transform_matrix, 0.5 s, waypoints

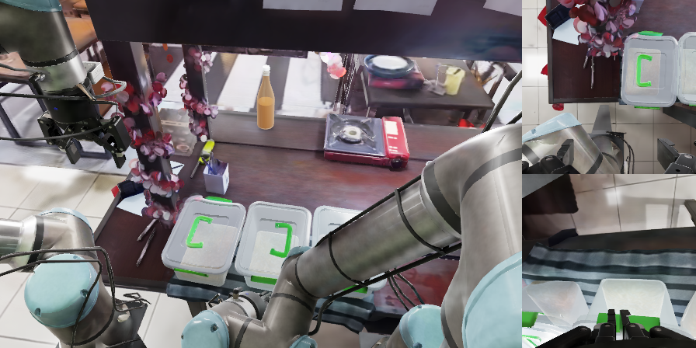R 117 -34 145, 63 -23 -75, 17 97 -16, 8. L 186 303 465, -1 -1 -100, 0 -100 1, 87. Camera -252 -71 899, 72 10 -69, 13 -99 0
right matrix: -0.761 0.172 0.625 0.117 0.031 0.973 -0.230 -0.034 -0.648 -0.156 -0.746 0.145; gripper: 0.008
left matrix: 1.000 -0.003 -0.006 0.186 -0.003 -1.000 -0.007 0.303 -0.005 0.007 -1.000 0.465; gripper: 0.087

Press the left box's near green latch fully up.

right matrix: -0.764 -0.054 0.644 0.120 0.057 0.987 0.150 0.125 -0.643 0.152 -0.751 0.118; gripper: 0.000
left matrix: 1.000 -0.001 -0.006 0.186 -0.001 -1.000 -0.007 0.302 -0.006 0.007 -1.000 0.466
